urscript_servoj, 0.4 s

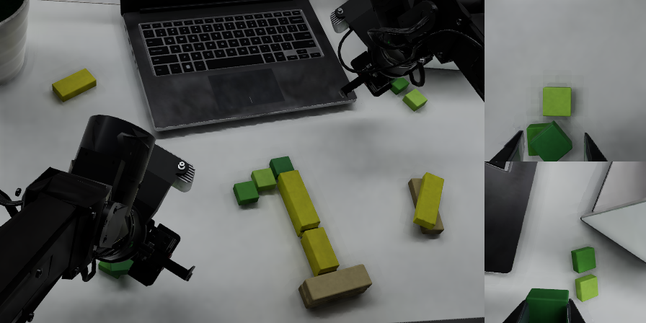R joints 21 146 147 -66 22 -17, 568 -168 87, 46 -24 -86, 43 -78 45, 27. L joints -19 80 49 -32 5 14, 299 183 65, 35 -23 -91, -55 -83 0, 41. Camera -8 200 708, 54 -19 -82, -7 -98 19
servoj([0.3593, 2.5558, 2.5642, -1.1486, 0.3921, -0.3024]) # right
rq_move(177) # right
servoj([-0.3276, 1.3978, 0.8544, -0.5591, 0.0820, 0.2512]) # left
rq_move(135) # left

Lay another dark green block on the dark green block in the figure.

servoj([0.4879, 2.4382, 2.4124, -1.2552, 0.0632, 0.1264]) # right
rq_move(210) # right
rq_move(133) # left
